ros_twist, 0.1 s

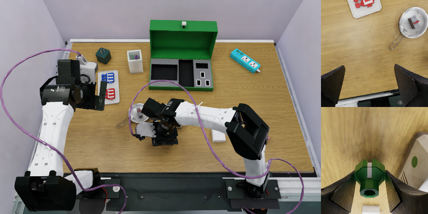R 194 14 36, -3 17 -98, 99 15 0, 47. L 268 301 203, 56 -9 -82, -15 -99 0, 82. Camera -172 50 947, 49 0 -87, 0 -100 0

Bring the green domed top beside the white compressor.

right_twist: {linear: {x: 0.006, y: 0.005, z: -0.011}, angular: {x: 0.00, y: 0.00, z: 0.00}}
right_gripper: {position: 0.003}
left_twist: {linear: {x: 0.000, y: 0.000, z: 0.000}, angular: {x: 0.00, y: 0.00, z: 0.00}}
left_gripper: {position: 0.082}
